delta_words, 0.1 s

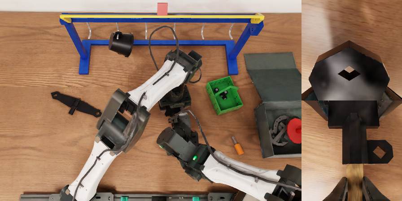R 94 848 184, -9 81 58, 99 0 15, 17. L 80 852 274, 0 97 -23, 98 5 19, 58. Camera 898, 0 94 34, 100 0 0

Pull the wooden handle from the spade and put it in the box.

R right 7 down 18 near 23 tipnear 6 ccw 2 tipright 3 close 5 L left 8 down 2 away 30 tipaway 6 ccw 1 tipleft 2 close 41
